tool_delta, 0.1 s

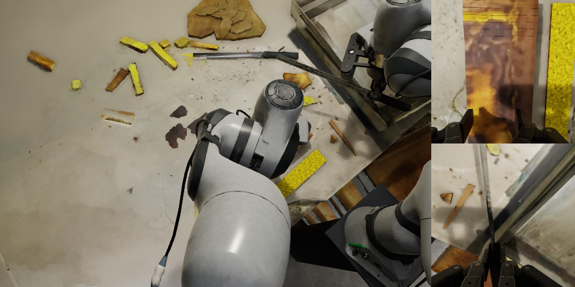R 443 806 403, 27 96 -10, 37 0 93, 17. L 119 863 247, 0 100 -3, 65 -2 -76, 58. Camera 943, 0 95 31, 100 0 0

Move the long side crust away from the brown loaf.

R500500500500500500483 L504539500502501499499
